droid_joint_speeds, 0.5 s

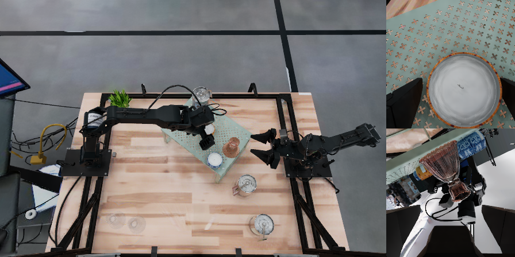R joints 16 11 5 5 28 28, 15 -214 228, 21 98 -2, -86 19 47, 80. L joints 7 112 96 -38 -10 -14, 97 -43 173, 25 -52 -82, -90 -43 0, 72. Camera -312 11 1056, 43 0 -90, 1 -100 0

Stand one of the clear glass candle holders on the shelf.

[0.00, 0.00, 0.00, 0.00, 0.00, 0.00, 0.00, -0.05, -0.35, -0.17, -0.18, 0.03, 0.05, 0.06]
